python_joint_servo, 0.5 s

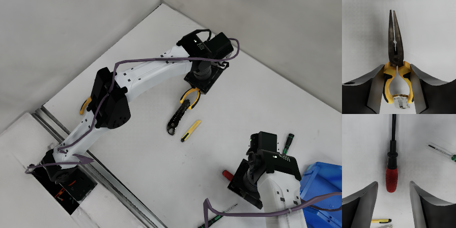R joints 26 115 87 -67 9 111, 331 -140 45, -1 -18 -98, -100 -8 2, 51. L joints -18 145 140 -66 -6 -17, 512 147 60, 34 0 -94, 0 -100 0, 40. Camera 155 -24 759, 28 24 -93, 63 -77 -1
right.servo_j([0.447, 2.002, 1.516, -1.175, 0.163, 1.934])
right.gripper.move(0.051)
left.servo_j([-0.321, 2.531, 2.437, -1.155, -0.099, -0.298])
left.gripper.move(0.040)

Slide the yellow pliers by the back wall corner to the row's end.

right.gripper.move(0.050)
left.servo_j([-0.306, 2.486, 2.356, -1.113, -0.097, -0.287])
left.gripper.move(0.000)
